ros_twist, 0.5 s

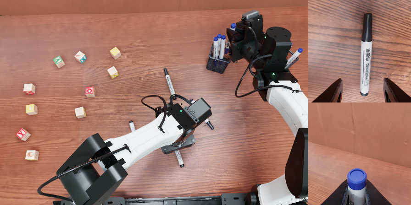R 502 -200 222, 87 35 -34, 37 -93 -1, 14. L 191 -16 66, -4 -2 -100, 28 -96 1, 41. Camera 29 32 896, 35 2 -94, -3 -100 -3

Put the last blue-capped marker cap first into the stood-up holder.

right_twist: {linear: {x: 0.001, y: 0.000, z: 0.000}, angular: {x: 0.00, y: 0.00, z: 0.00}}
right_gripper: {position: 0.009}
left_twist: {linear: {x: 0.000, y: -0.001, z: 0.001}, angular: {x: 0.00, y: 0.01, z: 0.00}}
left_gripper: {position: 0.041}
